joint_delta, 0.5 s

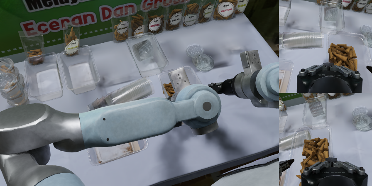R joints -12 23 -48 125 113 -11 52, 429 -172 158, 53 20 -82, 1 -97 -23, 2. L joints -6 -69 65 -112 -119 -10 -82, 429 -51 157, 53 -11 -84, 1 -99 14, 2. Camera 66 188 872, 50 -18 -85, -32 -95 1

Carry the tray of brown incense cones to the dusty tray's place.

R446521459448422548447498 L521478575553529452560498
